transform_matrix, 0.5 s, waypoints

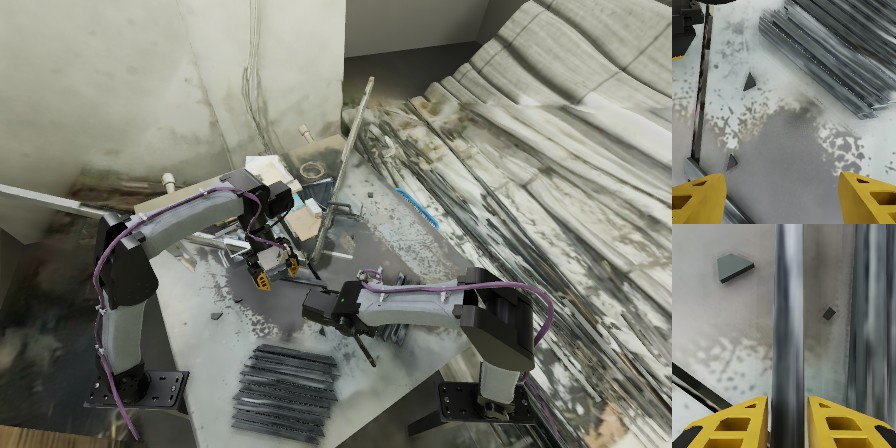R 185 -121 57, 48 -21 -85, -38 -93 2, 15. L 212 81 165, -48 -34 -81, -58 82 0, 53. Camera -128 -54 804, 62 1 -78, 3 -100 1
right matrix: 0.794 -0.378 0.476 0.185 -0.313 -0.926 -0.213 -0.121 0.521 0.020 -0.854 0.057; gripper: 0.015
left matrix: -0.663 -0.577 -0.477 0.212 -0.468 0.817 -0.338 0.081 0.584 -0.001 -0.812 0.165; gripper: 0.053

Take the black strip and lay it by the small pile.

right matrix: 0.732 -0.449 0.512 0.204 -0.368 -0.894 -0.257 -0.132 0.573 0.000 -0.820 0.034; gripper: 0.000
left matrix: -0.664 -0.582 -0.469 0.212 -0.484 0.813 -0.323 0.084 0.570 0.012 -0.822 0.162; gripper: 0.054
